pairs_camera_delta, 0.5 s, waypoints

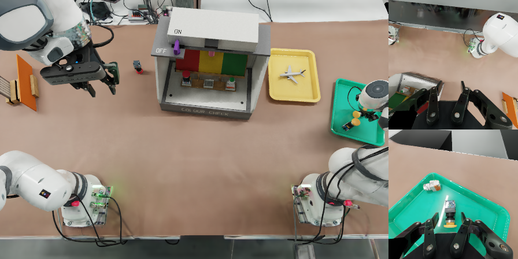R 850 -91 1080, 51 16 85, 28 90 -34, 61. L -267 -112 631, 3 51 86, -99 14 -4, 52. Camera 1042, -1 -35 -94

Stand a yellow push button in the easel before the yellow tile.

R: position x=+13 y=+4 z=+21 rotation rx=-0.2 ry=-0.6 rz=+0.4 | L: grip=-1
